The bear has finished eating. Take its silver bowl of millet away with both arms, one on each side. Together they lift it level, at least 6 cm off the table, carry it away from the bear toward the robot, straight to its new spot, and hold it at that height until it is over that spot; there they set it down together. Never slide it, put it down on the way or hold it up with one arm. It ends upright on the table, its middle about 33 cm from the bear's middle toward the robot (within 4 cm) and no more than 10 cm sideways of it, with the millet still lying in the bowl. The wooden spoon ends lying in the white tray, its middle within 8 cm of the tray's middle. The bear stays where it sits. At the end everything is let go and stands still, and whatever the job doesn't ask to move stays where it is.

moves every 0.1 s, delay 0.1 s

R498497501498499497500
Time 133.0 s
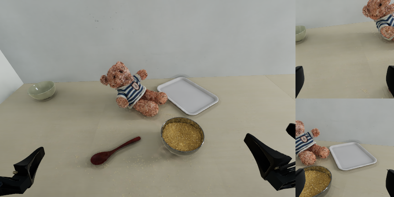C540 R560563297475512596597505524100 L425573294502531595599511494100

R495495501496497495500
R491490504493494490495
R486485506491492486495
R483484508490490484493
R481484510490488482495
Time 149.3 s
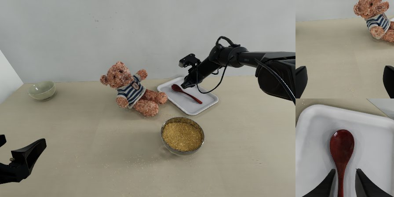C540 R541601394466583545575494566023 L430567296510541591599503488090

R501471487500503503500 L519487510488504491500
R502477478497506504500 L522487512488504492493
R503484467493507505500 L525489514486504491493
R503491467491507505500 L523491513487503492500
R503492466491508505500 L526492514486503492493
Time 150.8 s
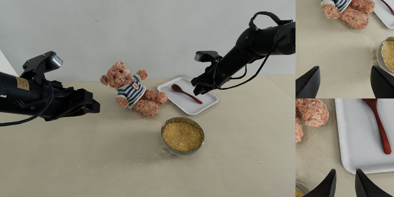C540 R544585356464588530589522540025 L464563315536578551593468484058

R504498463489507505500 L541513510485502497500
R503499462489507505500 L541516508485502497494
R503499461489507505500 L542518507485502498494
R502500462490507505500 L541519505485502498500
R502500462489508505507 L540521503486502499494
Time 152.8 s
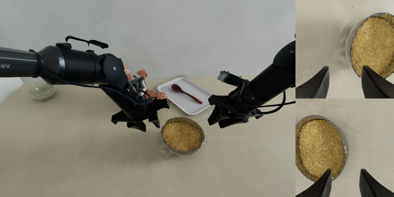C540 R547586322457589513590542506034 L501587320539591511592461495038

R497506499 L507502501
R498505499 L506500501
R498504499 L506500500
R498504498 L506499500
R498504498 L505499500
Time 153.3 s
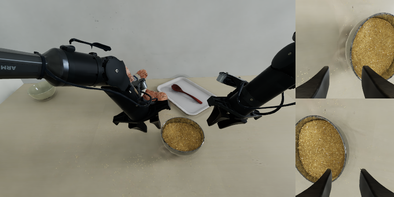C540 R546587322457589513590543506034 L502588320539591511592461494038

R498503499 L504499501
R499501499 L503499501
R499500500
hold
hold
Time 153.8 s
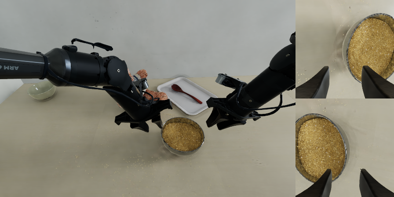C540 R546588321457589512590543507034 L503588320540591511592461495038

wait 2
R498508502 L504507502499500500494
R495516504 L508513503499500500494
R492522504499500500493 L510518503500500500492
R492523504500501500493 L510518503500501500494
R492520503 L509516503
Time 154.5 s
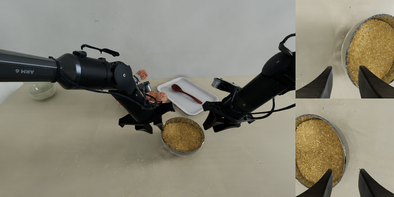C540 R544593322457589511590543506030 L505592321540591510592461496029

R494516503 L507513502
R496511503 L505509502
R497509502 L504507501
R497508501 L503506502
R496508501 L503506501
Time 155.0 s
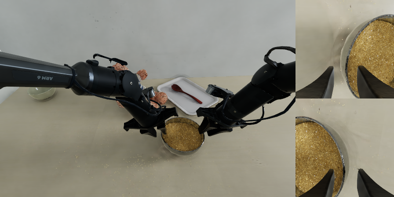C540 R542598323457589512590543506028 L508597322540591510592460496027

R496508501 L504507501
R497509501 L504507501
R498507500 L503505501
R499505500 L502503501
R499502499
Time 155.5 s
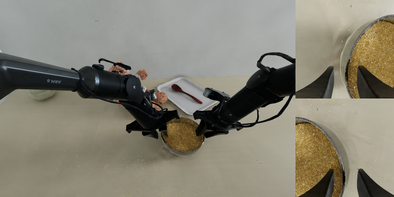C540 R540602324457589512590543506028 L509600322540591510592460496027

hold
hold
hold
hold
hold
hold
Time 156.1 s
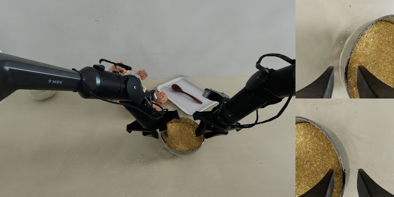C540 R540602323457589512590543506028 L509600322540591510592460495027

R500500500500499500472 L500500500500500500473
R500500500500499500472 L500500500500500500473
R500500500500500500487 L499500500500500500487
R501500500500500500492 L499500500500500500492
R501500500500500500492 L499500500500500500492
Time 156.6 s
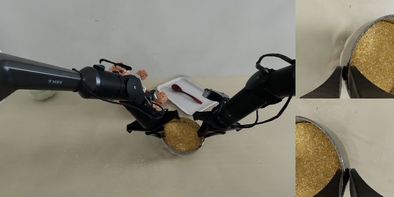C540 R540602323457589512590543506009 L509600322540591510592460495009

R500500500500500500492 L499500500500500500492
R500491500 L499491500
R500483500 L500483500
R500471501 L500471500
R500460502 L499460500
R499454503 L499453501
R499452502 L499452500
R500457502 L499456500
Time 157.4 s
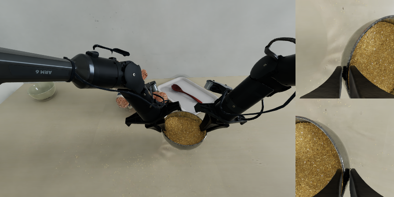C540 R540592323458590511591542505009 L509590322539592509592461496009

R500461501 L499460500
R499472501 L499472500
R499482501 L499482500
R500488502 L500488501
R499489502 L500489501
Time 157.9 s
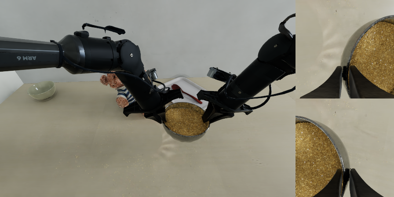C540 R540584323458590510591542505009 L509582322539592509592461496008

R499489502 L500489501
R500489502 L500489501
R500491502 L500491501
R499494502 L500494501
R500497501 L500496500
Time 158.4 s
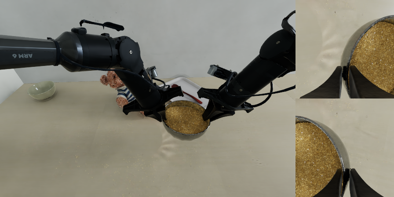C540 R540582324458590511591542505009 L509580322539592510592461496008

L500498500
hold
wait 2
R493500493 L493500493
R485500486 L485500485
R476501477 L476502476
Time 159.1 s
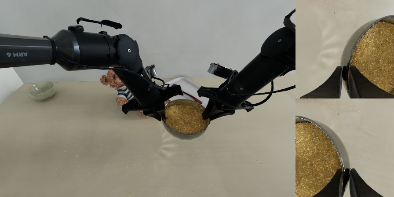C540 R539581323457590512590542506009 L508578321540591510592461496008

R471503471 L471505472
R474504475 L474505475
R474504475 L473505475
R472504473 L472505474
R475504475 L474505476
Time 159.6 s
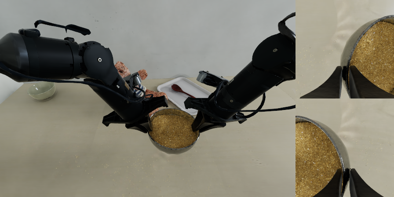C540 R528580311457590510590543506009 L497578310540591510592461497009

R474504475 L473505475
R473503474 L472505474
R475503476 L474505476
R477513478 L476514478
R478523479 L477524480
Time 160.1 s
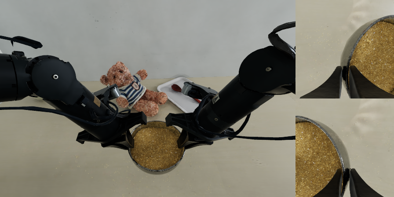C540 R517580300457590510590543506009 L486578298540591509592460497009

R485520487 L484521487
R493526495 L492526495
R497530501 L497530501
R499533503 L498533503
R499532502 L498532502
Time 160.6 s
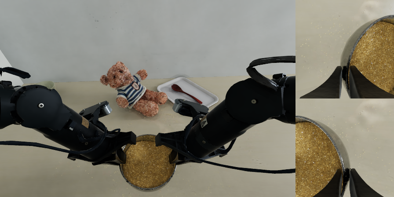C540 R513589295457590511590542506009 L482587293541591510591459496009

R500527501 L499527502
R500523501 L499523502
R500519501 L499519501
R500517502 L499516501
R500515502 L499515501
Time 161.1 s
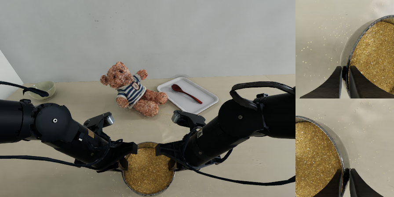C540 R512597295457590511590542506009 L482595294541591510591459496009

R501514501 L499515501
R501514501 L499514501
R501514501 L499514501
R500511501 L499511501
R501508501 L499508501
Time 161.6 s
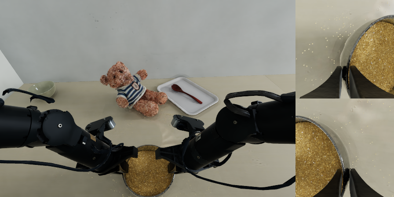C540 R512601295457590511590543506009 L482599294541591510591459496009

R501506501 L499506500
R501505501 L499505500
R501505500 L499505500
R501505500 L499505499
R500504500 L499504499
